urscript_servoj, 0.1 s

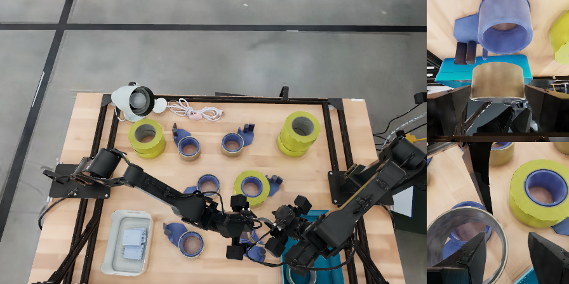R joints 46 97 69 -54 39 78, -148 -153 146, 38 52 -76, 80 -60 -1, 35. L joints -20 125 91 -7 -12 -11, -178 -98 114, -6 -76 -65, 100 -8 1, 76. Camera -305 20 1040, 42 1 -91, 2 -100 0
servoj([0.7955, 1.6843, 1.1965, -0.9422, 0.6802, 1.3626]) # right
rq_move(143) # right
servoj([-0.3513, 2.1777, 1.5810, -0.1242, -0.2179, -0.1914]) # left
rq_move(12) # left

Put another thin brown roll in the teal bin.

servoj([0.7940, 1.6850, 1.1925, -0.9349, 0.6806, 1.3616]) # right
rq_move(140) # right
servoj([-0.3515, 2.1794, 1.5833, -0.1251, -0.2179, -0.1921]) # left
rq_move(141) # left
